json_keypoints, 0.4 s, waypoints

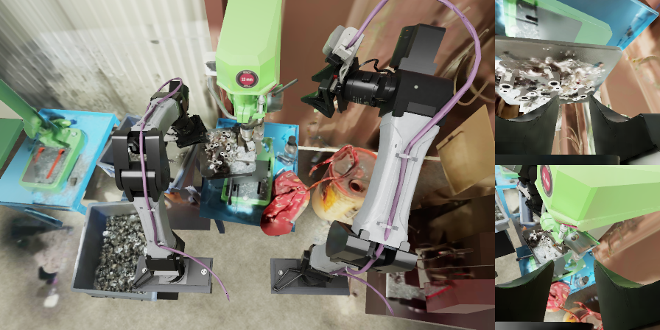R 330 -147 422, 54 79 -30, 84 -46 29, 52. L 447 146 65, 17 -14 -98, 94 33 11, 39. Camera -82 -18 831, 48 1 -88, 2 -100 0
{"right": {"points": [265.5, -241.9, 457.9, 299.9, -130.6, 411.9, 360.0, -163.5, 433.1]}, "left": {"points": [427.4, 163.2, 181.9, 475.1, 156.1, 68.2, 419.8, 136.6, 61.5]}}

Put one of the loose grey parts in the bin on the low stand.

{"right": {"points": [265.5, -241.9, 457.5, 299.9, -130.5, 411.7, 360.2, -163.7, 432.7]}, "left": {"points": [416.5, 147.1, 193.9, 465.0, 142.6, 80.2, 410.1, 120.2, 73.4]}}
